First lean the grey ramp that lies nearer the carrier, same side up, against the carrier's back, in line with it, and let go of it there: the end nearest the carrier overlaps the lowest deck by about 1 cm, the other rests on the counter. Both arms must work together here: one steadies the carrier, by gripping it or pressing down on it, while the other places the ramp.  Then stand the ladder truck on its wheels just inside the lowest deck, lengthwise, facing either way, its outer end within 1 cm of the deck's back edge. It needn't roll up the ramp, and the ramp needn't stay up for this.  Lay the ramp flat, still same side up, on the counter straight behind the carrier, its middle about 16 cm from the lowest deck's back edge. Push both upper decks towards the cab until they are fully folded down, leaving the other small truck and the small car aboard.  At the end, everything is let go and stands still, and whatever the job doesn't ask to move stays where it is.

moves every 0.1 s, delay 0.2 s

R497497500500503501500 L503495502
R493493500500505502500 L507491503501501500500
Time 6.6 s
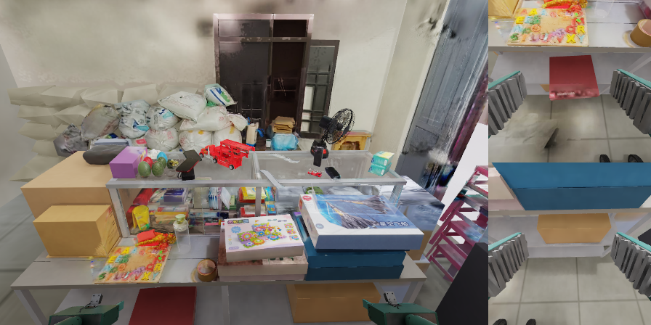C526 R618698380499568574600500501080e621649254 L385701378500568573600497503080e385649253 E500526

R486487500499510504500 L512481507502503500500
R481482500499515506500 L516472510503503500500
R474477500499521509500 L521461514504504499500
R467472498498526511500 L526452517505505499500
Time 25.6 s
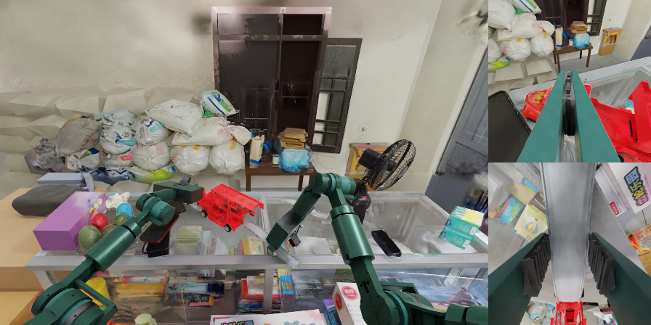C526 R524647393471593523435499424035e563605315 L451627454529536589595500469000e411611320 E500526

R499500503e511501506 L500503500
L500503499
L499503499
L499502500
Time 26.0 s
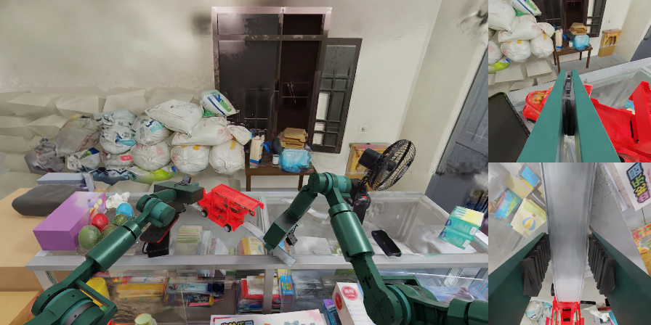C526 R522647395471593524437499423035e565604316 L451627455529535589595500469000e411611320 E500526

hold
L500502499
L500502499
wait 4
R499500501
R498500502
R495499505
R493499507
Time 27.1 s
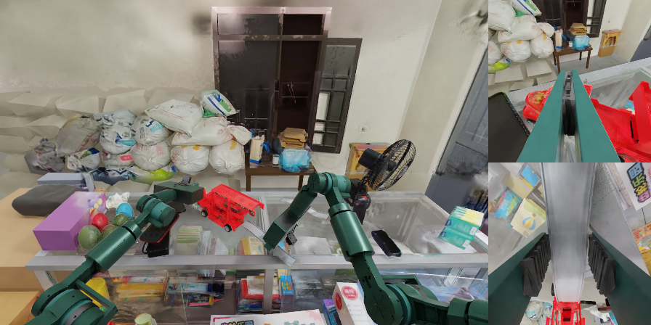C526 R522647395470593524437499423035e565604317 L451627455529535589595500469000e411611320 E500526

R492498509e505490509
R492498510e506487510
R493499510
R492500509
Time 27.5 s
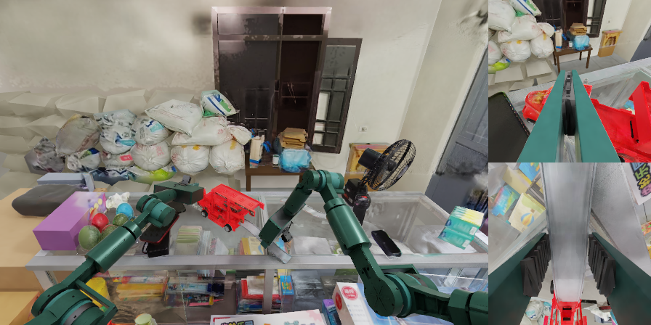C526 R519647398470593523436499423035e566600319 L451627455529535589595500469000e411611320 E500526

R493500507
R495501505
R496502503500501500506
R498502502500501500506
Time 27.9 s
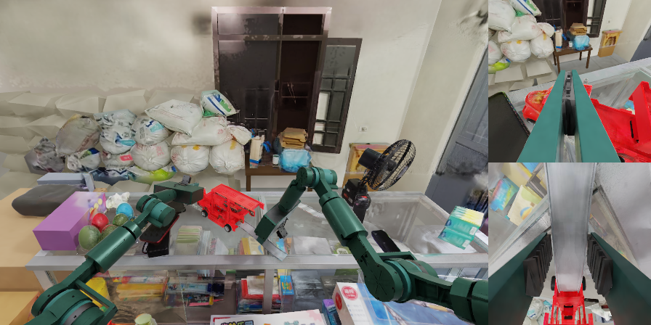C526 R516647402470593524437500423032e566595322 L451627455529535589595500469000e411611320 E500526

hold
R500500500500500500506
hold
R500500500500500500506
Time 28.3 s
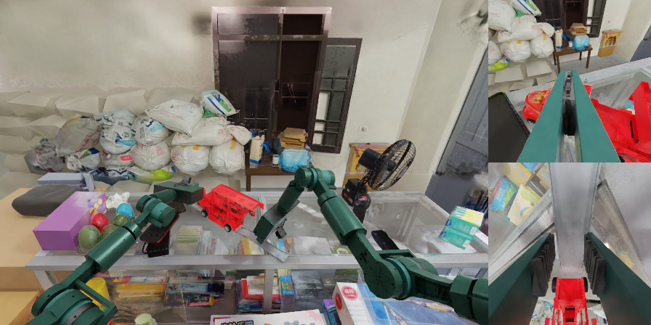C526 R516648402471593524436500423026e565594322 L451627455529535589595500469000e411611320 E500526

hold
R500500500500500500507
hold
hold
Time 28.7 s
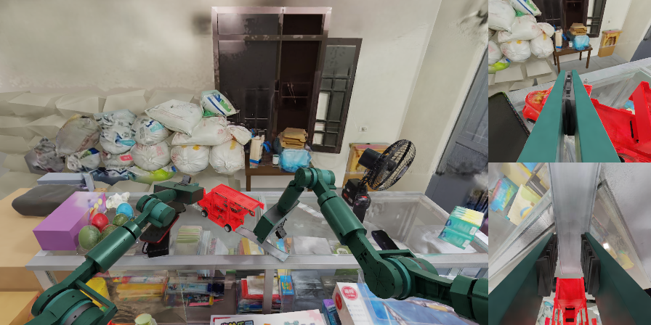C526 R516648402471593524436500423021e565594322 L451627455529535589595500469000e411611320 E500526

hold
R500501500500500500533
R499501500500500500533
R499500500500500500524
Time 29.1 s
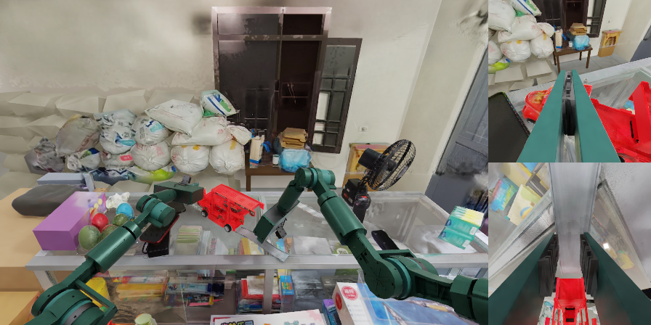C526 R516648402471593524436500423025e565594322 L451627455529535589595500469000e411611320 E500526

R498500501500500500513
R498501501
R498501501
R498504501501500501500
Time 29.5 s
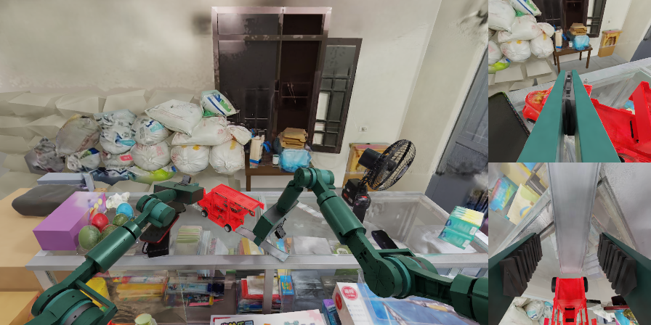C526 R515648403471593524436500423053e565593322 L451627455529535589595500469000e411611320 E500526

R498507501e504504500
R499509501
R498508501
R499506501
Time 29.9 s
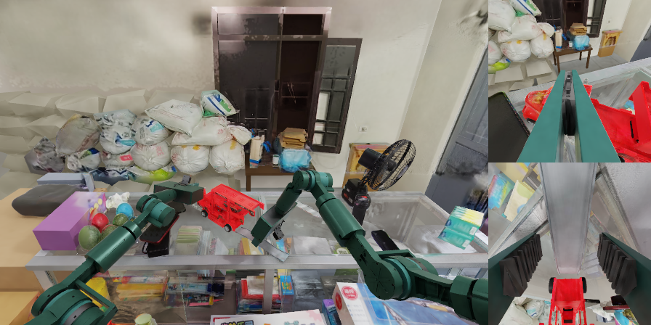C526 R513649403470592525436499423053e565594322 L451627455529535589595500469000e411611320 E500526

R500504500
R500502500
hold
hold
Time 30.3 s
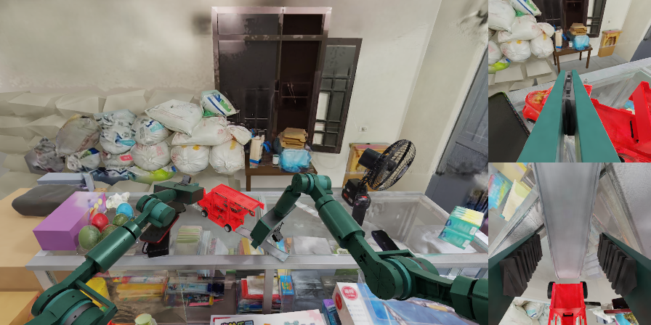C526 R513651403469592525436499423053e566594322 L451627455529535589595500469000e411611320 E500526

hold
R501501500500500500495
R500500500500500500495
R500500500499500500492
R500501500499500500492
R500500500500500500492
R500500499500500500492
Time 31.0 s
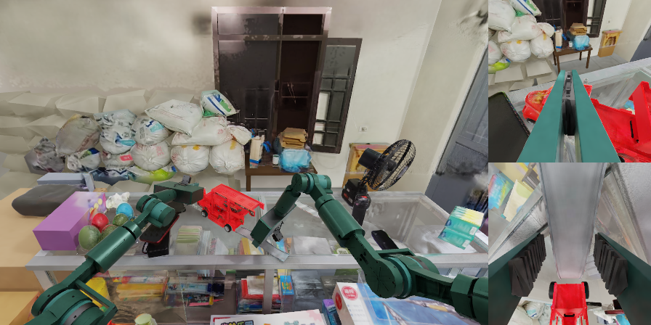C526 R513651404470592525436500423044e566594323 L451627455529535589595500469000e411611320 E500526

R500501499500500500492
R500501500500500500492
R500500500500500500495
R500500500500500500495
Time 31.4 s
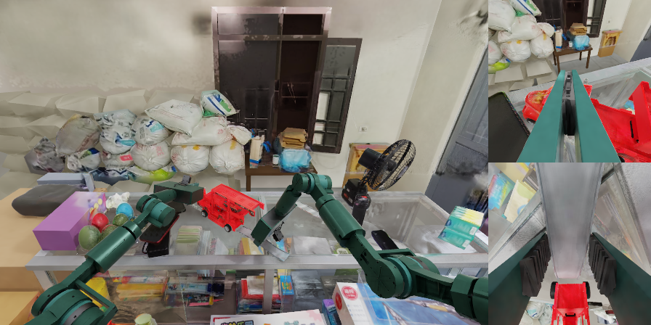C526 R514651404470592525435500424036e566594323 L451627455529535589595500469000e411611320 E500526

R501500498500500500506
R502499498
R504498497
R505496495
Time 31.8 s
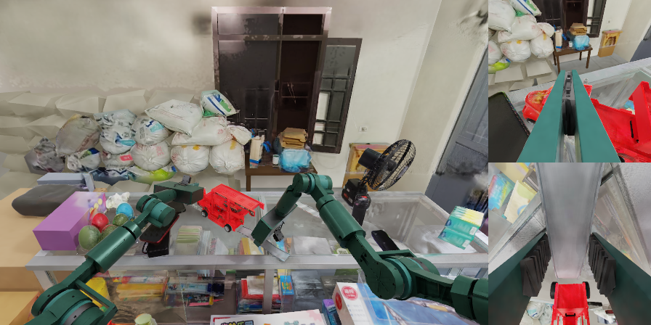C526 R514651404470592525435500424035e566595322 L451627455529535589595500469000e411611320 E500526

R506494494503500503500
R507491494505500506500
R506490495507500509500
R505491495509500511500
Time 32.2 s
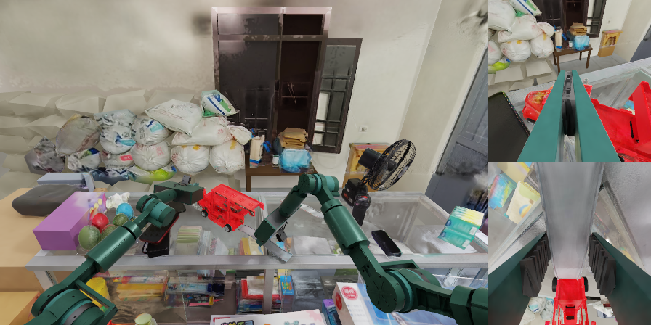C526 R516649401467590528435500424035e567601319 L451627455529535589595500469000e411611320 E500526

R502491498508500509500e514527487
R500494499505500506500e513517493
R499496501502500503500
R499499501
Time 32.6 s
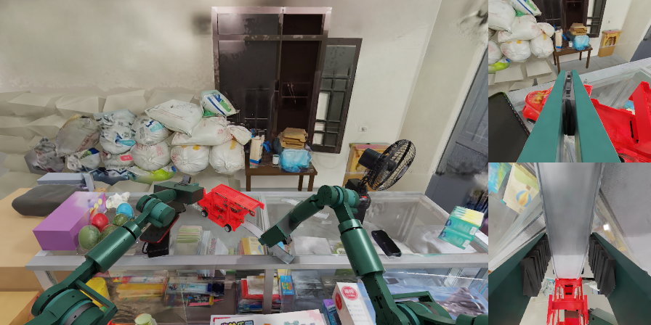C526 R517645400455581537436499423035e571614313 L451627455529535589595500469000e411611320 E500526

hold
hold
hold
hold
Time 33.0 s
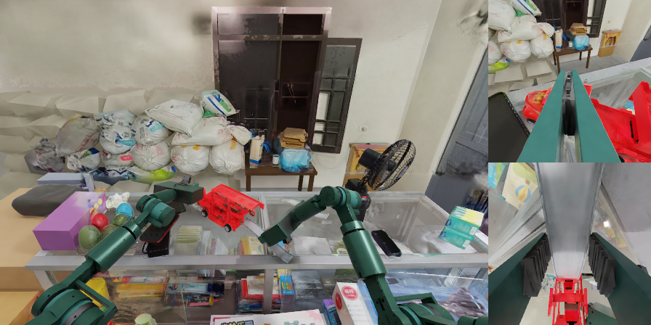C526 R517644400454580538436499423035e573615313 L451627455529535589595500469000e411611320 E500526

R499499501
R498498501
R496497503
R494497504
R492497506
R490498507
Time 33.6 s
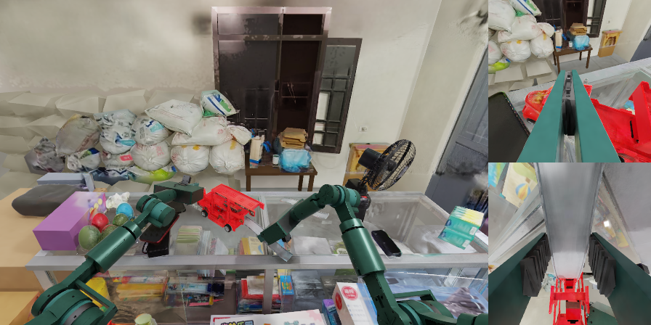C526 R516643401454580538435499424035e572613314 L451627455529535589595500469000e411611320 E500526

R491500507
R493502507
R495505504e504498503
R497506502e505501502
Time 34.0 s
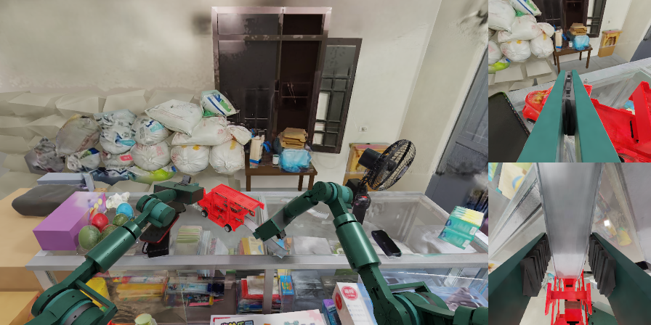C526 R512643404454580538435499424035e571610316 L451627455529535589595500469000e411611320 E500526

R499506501
R500505501
R500504501
R500502500
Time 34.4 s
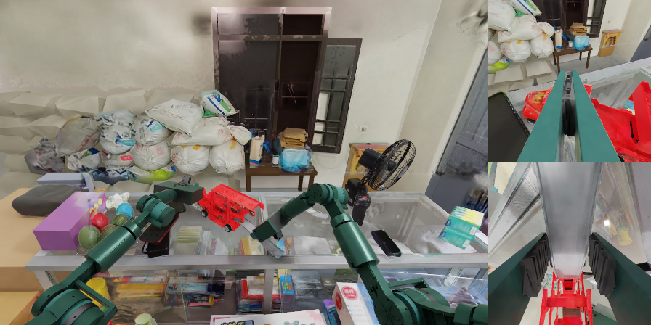C526 R511645405453580538435499424035e571610316 L451627455529535589595500469000e411611320 E500526

hold
hold
hold
hold
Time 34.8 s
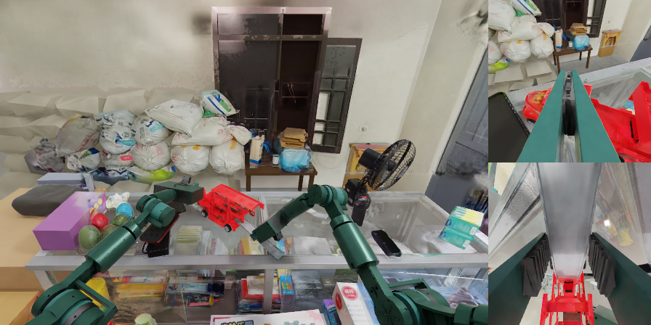C526 R511645405453580538435499424035e571610316 L451627455529535589595500469000e411611320 E500526

R500501500500500500519
R500501500500500500519
R500500500500500500512
hold
hold
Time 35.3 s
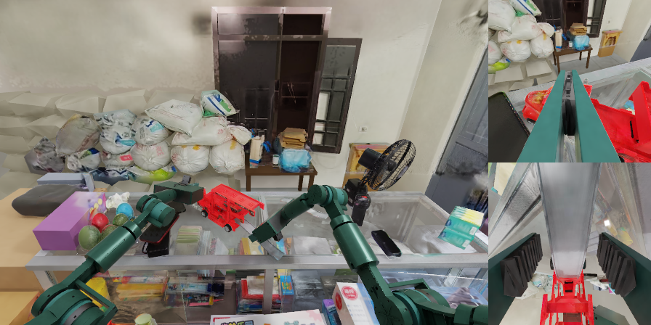C526 R511646405454580538435499424053e571610316 L451627455529535589595500469000e411611320 E500526

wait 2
R501498499
R502496498
R504493497
R506490495
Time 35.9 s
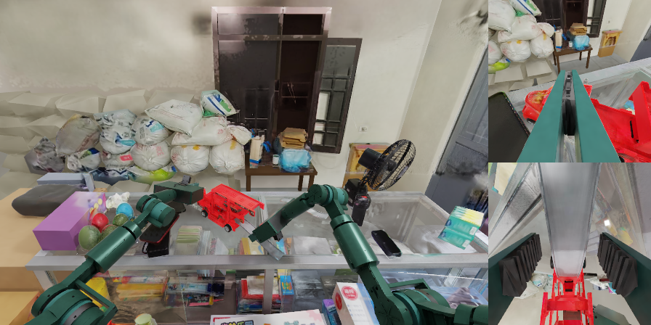C526 R511645405453580538435499424054e571610316 L451627455529535589595500469000e411611320 E500526

R507488494
R507489494
R505492496
R503495498
